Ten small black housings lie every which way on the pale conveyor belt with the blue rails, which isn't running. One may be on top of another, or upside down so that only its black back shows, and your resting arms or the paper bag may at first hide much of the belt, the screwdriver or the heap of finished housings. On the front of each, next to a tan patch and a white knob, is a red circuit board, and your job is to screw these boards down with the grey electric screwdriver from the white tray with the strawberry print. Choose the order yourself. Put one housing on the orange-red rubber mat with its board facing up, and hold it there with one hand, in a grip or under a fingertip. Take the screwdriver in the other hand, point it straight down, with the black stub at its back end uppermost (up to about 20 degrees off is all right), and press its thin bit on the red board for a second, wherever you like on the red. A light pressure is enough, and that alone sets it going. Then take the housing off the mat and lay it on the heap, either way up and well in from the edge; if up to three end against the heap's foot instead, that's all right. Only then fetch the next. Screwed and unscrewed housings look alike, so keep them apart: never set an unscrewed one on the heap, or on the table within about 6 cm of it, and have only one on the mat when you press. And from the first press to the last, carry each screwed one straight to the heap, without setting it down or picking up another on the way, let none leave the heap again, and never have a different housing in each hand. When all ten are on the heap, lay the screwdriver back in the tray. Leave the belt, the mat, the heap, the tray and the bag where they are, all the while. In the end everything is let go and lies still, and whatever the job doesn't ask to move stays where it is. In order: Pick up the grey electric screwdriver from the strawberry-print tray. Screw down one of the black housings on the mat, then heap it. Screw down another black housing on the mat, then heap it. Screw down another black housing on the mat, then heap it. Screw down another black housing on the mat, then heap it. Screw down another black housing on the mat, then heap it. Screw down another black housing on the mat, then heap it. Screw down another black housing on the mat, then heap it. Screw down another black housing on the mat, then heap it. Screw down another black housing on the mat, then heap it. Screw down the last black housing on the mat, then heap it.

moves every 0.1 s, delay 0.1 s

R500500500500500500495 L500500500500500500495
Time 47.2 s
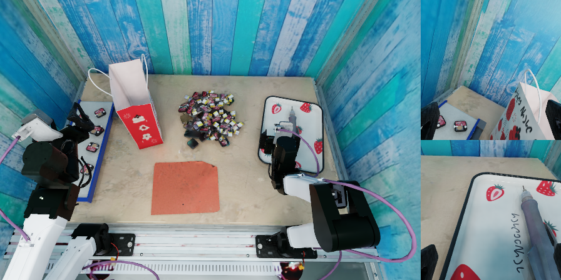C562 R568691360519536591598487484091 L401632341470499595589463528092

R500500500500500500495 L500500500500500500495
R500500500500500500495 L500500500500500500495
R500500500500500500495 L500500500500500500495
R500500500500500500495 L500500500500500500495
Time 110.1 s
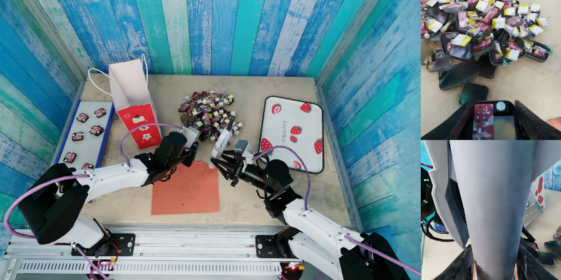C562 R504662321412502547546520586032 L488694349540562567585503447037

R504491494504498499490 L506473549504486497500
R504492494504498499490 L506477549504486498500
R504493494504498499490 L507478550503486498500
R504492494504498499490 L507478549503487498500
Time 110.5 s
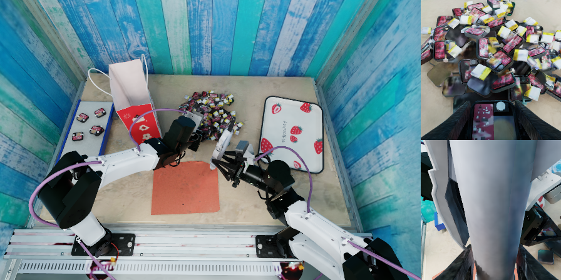C562 R505662320412503547547520586032 L490690363531562572591504458037

R504493494504498499490 L506480550504487498500
R504493493503497499490 L504482550504487498500
R504493493503497500490 L505484549503488498500
R504493493503497500490 L505485549504488498500
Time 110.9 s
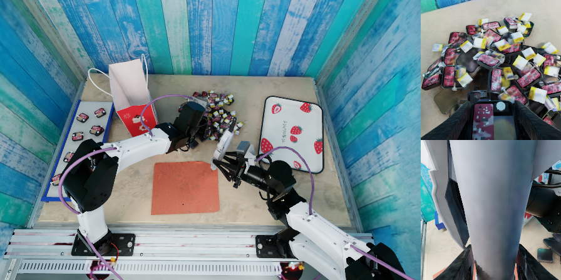C562 R506662320412503547547520586032 L493688376522562575595505468037

R504493493503497499490 L506485550504489497500
R503493493503498499490 L505486545505490497500
R504493493503498499490 L505490540505491496500
R503493494504498499490 L504492534506493496500
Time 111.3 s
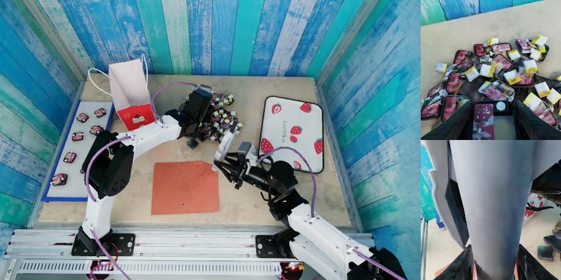C562 R507662319412504546546520586032 L496688389516561578597505477037

R503494494504498499490 L505492531506494496500
R504499495501499499490 L504494526507496495500
R505502496500499498490 L502495521508497495500
R506504497499500498490 L502493518509497494500
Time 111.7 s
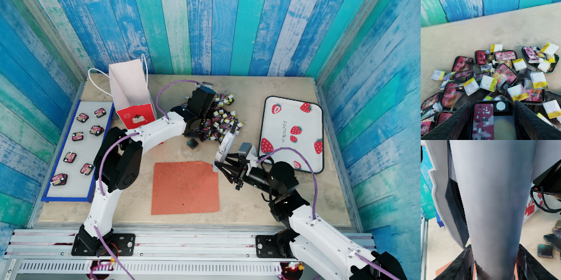C562 R507662318412505546546520586032 L497691395513560579598505480037

R505501497 L503490517510498494500
R504501496500500499490 L502494515508498495500
R504500497500500499490 L501498512507498496500
R505501498500501498490 L500500511506498496500
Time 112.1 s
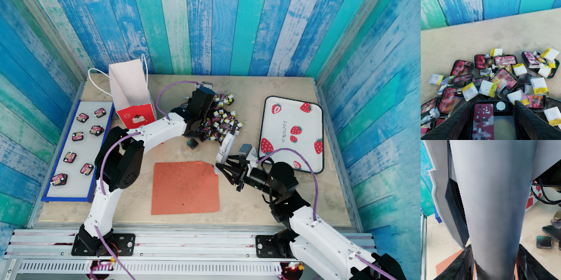C562 R508665318412509547548523585032 L498692396514558581598504481037

R506502498499501498490 L499501511506499497500
R505500499 L499499511506499497500
R505498499 L500495512506499497500
R504496499 L501493512506499497500
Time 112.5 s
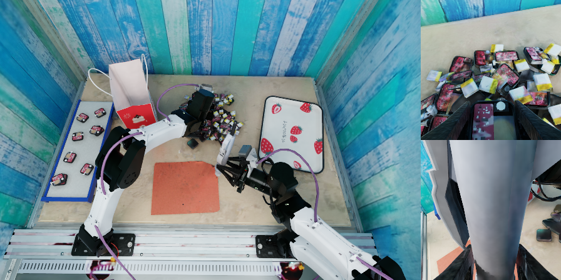C562 R509667318413512547549525584032 L497694396514558581598504481037

R503494500 L501492512506499497500
R503493500503501500490 L501492512506499497500
R503492500504501501490 L501492511506499497500
R503492500504500501490 L501492511506499497500
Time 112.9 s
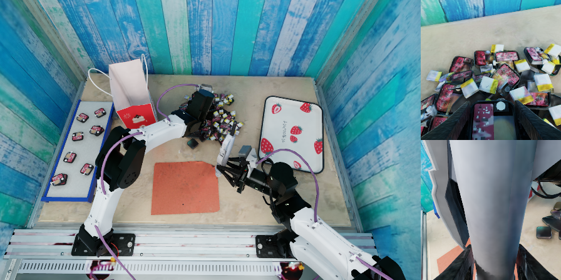C562 R509668317413513547549525583032 L497694396514557581598503481037

R502491499504500501490 L501493511506499497500
R502490500504500501490 L500493511506499497500
R502489500504501501490 L500493511505499497500
R502489500504500501490 L500493511505499497500
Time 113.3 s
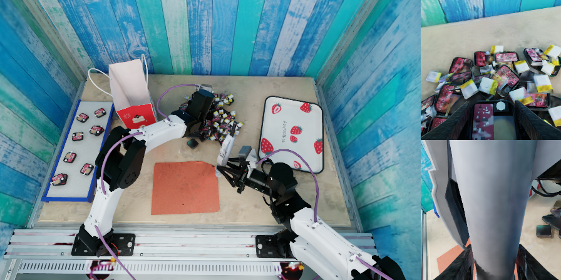C562 R509669317413513547549526583032 L497694396514557581598503481037

R502490500504500501490 L501492511505499497500
R502490500504500501490 L501492511505499497500
R502490500504500501490 L501492510505499497500
R502490500504500501490 L501492510505499497500
R502490500504500501490 L501492510505499497500
R502490500504500501490 L501492511505499497500
R502490500504500501490 L501492511505499497500
R502490500504501501490 L501493510505499498500
R502492500503500500490 L501492509505499498500
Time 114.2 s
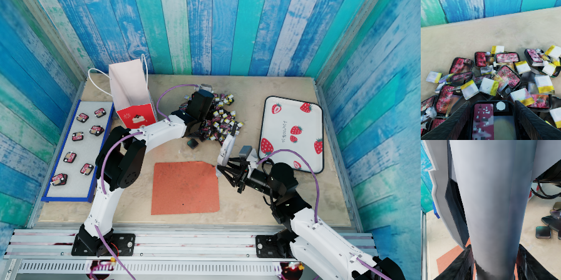C562 R509668317413512548549525583032 L497695397514556581598503481037

R501495500 L501491509505499498500
R500498501 L501491509505499498500
R499498501 L501491508505499498500
R499497500 L501492508504499498500
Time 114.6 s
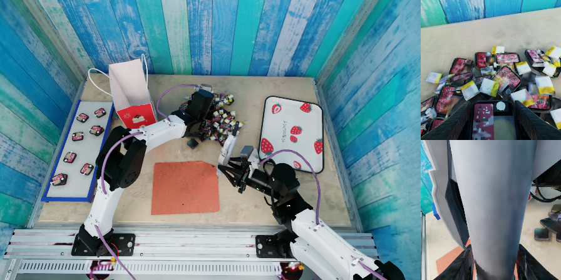C562 R510667317413512548550524583032 L497695397514556582598503481037

R499496501 L501492508504499498500
R499496501 L501492508504500498500
R499496501 L501492508504499498525
R499496500 L501492508504499498525
R499496501 L501492508504499498514
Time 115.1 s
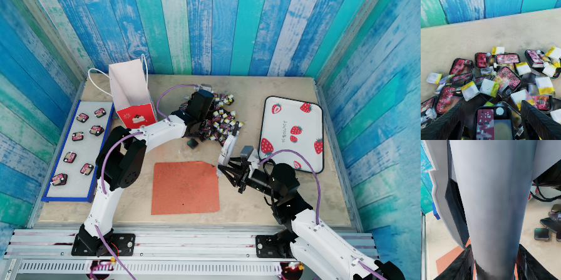C562 R510667317413512548550524583032 L497694397514556582598503481055

R499496501 L501492508504499498500
R499496501 L501492508504499498500
R499496501 L501492507504500498500
R499496501 L501470505503501498500
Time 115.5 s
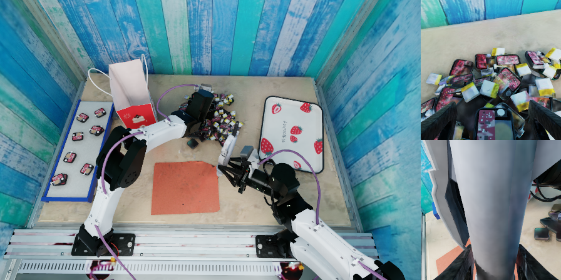C562 R510667317413512548550524583032 L497694397514555582598503482061

R499496500 L502449501502502499500
R499496500 L504446485500505499500
R499496500 L504449469497508499500
R499495500 L504457455495511499500
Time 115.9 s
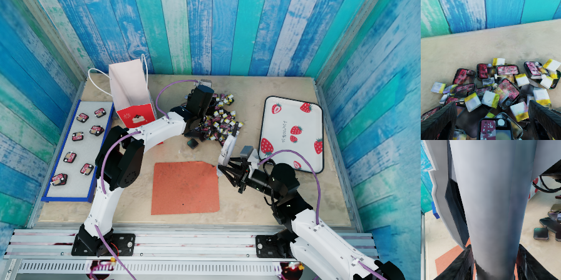C562 R510667317413512548550524583032 L497689398514555583598502482061

R499495501 L503466447493512499500
R499495501 L506475442493513500500
R499495501 L506482439492514500500
R499495500 L502484440492514500500
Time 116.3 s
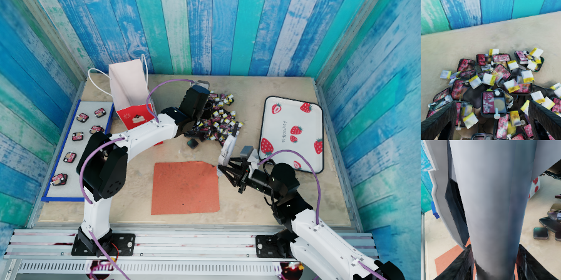C562 R510668317413512548550524583032 L495682387519559579597501476061

R498495500 L498482441493513500500
R498495500 L496480442494513499500
R499495500 L499481455496510499500
R499495500 L497482456496511499500
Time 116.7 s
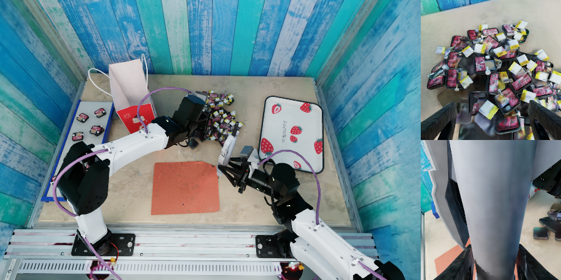C562 R510668317413512548550524583032 L493681372525564573595501468061

R498495500 L492485454496511500500
R498495500 L487487445494512500500
R499495500 L492484456496510500500
R499495500 L491482458497510499500
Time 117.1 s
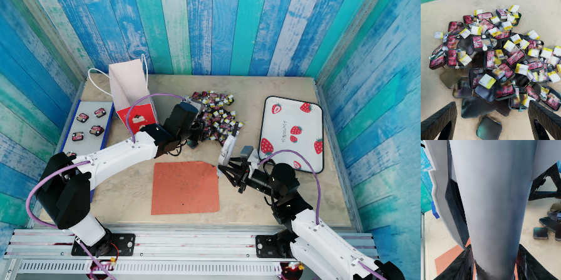C562 R510668317413512548550524583032 L489679362528567569593500462061

R498495500 L485486456497510499500
R498495500 L478491449496511500500
R498495500 L485489459497509499500
R499495500 L483487463498508498500
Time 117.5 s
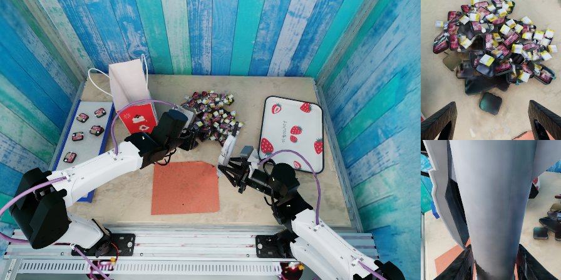C562 R510668317413512548550524583032 L483677352532568566591499458061

R499495500 L479491463497508499500
R499495500 L470494456497508500500
R499495500 L478492465498507499500
R498495500 L474493470499506499500
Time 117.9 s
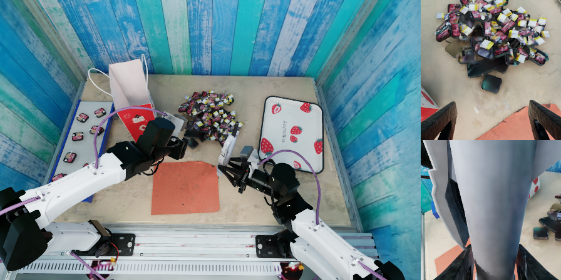C562 R510668317413512548550524583032 L476675343535568565589498454061

R499495500 L470497471498505499500
R499495500 L462500466498505499500
R499496500 L459497467500504499500
R499497500 L460497470501503498500
